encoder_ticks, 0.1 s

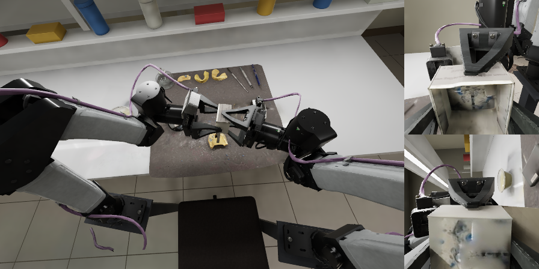R joints 31 94 26 65 -44 90, 267 -14 191, 26 96 -3, -4 -2 -100, 59. L joints -26 104 36 67 65 0, 272 8 187, -2 -100 0, -100 2 1, 60. Camera 55 -5 557, 41 12 -91, 15 -99 -7
2400,3112,2347,2790,1552,3075,59,1753,3232,2458,2816,2788,2043,60

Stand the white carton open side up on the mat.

2400,3108,2346,2794,1552,3073,56,1752,3232,2458,2816,2788,2043,57
